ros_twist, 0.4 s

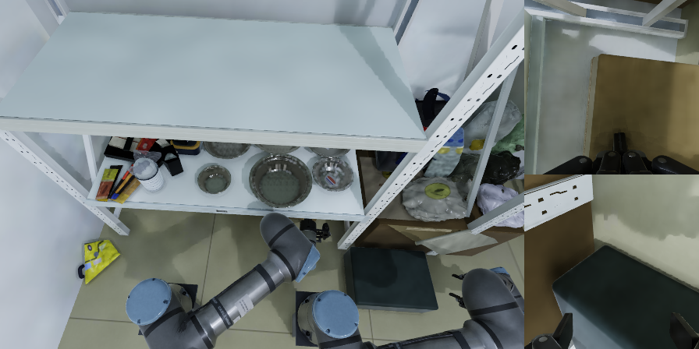R 199 -901 -291, 52 57 -64, -78 1 -63, 87. L 519 -257 -203, 99 -7 -15, -15 -9 -98, 1. Camera -88 -47 1029, 52 2 -85, 6 -100 2

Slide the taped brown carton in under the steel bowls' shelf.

right_twist: {linear: {x: 0.000, y: 0.000, z: 0.000}, angular: {x: 0.00, y: 0.00, z: 0.00}}
right_gripper: {position: 0.088}
left_twist: {linear: {x: 0.007, y: -0.006, z: -0.002}, angular: {x: 0.00, y: 0.00, z: 0.00}}
left_gripper: {position: 0.000}
